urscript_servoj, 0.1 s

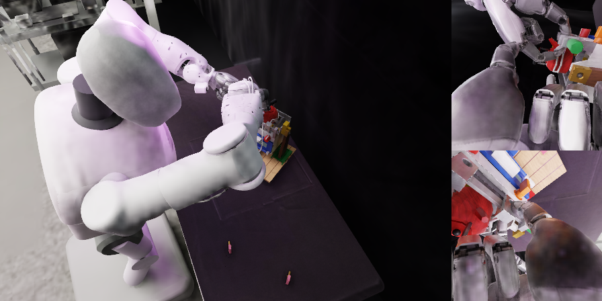R joints 123 -8 -36 85 -73 14 -16, 498 68 220, 15 -11 -98, -86 -50 -7, 16, tips -47 -82 193, -45 -106 194, -27 -77 96, -7 -80 91, 11 -88 81. L joints 108 -60 -42 95 12 9 15, 486 152 256, 6 -99 11, 65 -4 -76, 67, tips -57 57 196, -57 136 197, -27 77 97, -6 80 92, 12 87 83. Camera 120 -559 1063, 22 52 -83, 92 -40 -1
servoj([2.1463, -0.1483, -0.6258, 1.4879, -1.2805, 0.2498, -0.2760]) # right
rq_move(213) # right
set_thumb([-0.047, -0.082, 0.193]) # right
set_index([-0.045, -0.106, 0.194]) # right
set_middle([-0.027, -0.077, 0.096]) # right
set_ring([-0.007, -0.080, 0.091]) # right
set_little([0.011, -0.088, 0.081]) # right
servoj([1.8774, -1.0452, -0.7352, 1.6615, 0.2166, 0.1603, 0.2589]) # left
rq_move(78) # left
set_thumb([-0.057, 0.057, 0.196]) # left
set_index([-0.057, 0.136, 0.197]) # left
set_middle([-0.027, 0.077, 0.097]) # left
set_ring([-0.006, 0.080, 0.092]) # left
set_little([0.012, 0.087, 0.083]) # left

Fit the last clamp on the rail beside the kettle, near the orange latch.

servoj([2.1469, -0.1509, -0.6268, 1.4876, -1.2820, 0.2501, -0.2729]) # right
rq_move(145) # right
set_thumb([-0.048, -0.080, 0.194]) # right
set_index([-0.046, -0.107, 0.194]) # right
set_middle([-0.027, -0.077, 0.097]) # right
rq_move(70) # left
